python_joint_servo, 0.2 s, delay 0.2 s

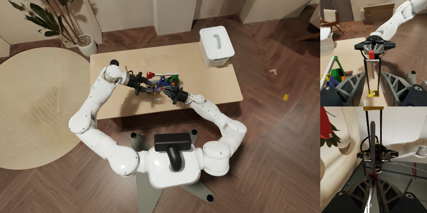R joints -52 -48 24 -81 -101 35 -52, 433 7 290, 21 87 45, -98 20 8, 10. L joints 7 -37 -4 -79 -58 5 -74, 441 82 295, -14 -85 -50, -99 16 0, 24. Camera -32 48 1280, 33 -1 -94, -5 -100 0
right.servo_j([-0.913, -0.845, 0.411, -1.421, -1.766, 0.608, -0.910])
right.gripper.move(0.010)
left.servo_j([0.126, -0.646, -0.072, -1.381, -1.005, 0.093, -1.285])
left.gripper.move(0.024)

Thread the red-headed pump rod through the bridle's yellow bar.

right.servo_j([-0.888, -0.907, 0.405, -1.376, -1.793, 0.619, -0.920])
right.gripper.move(0.000)
left.servo_j([0.119, -0.646, -0.061, -1.381, -1.011, 0.089, -1.284])
left.gripper.move(0.000)
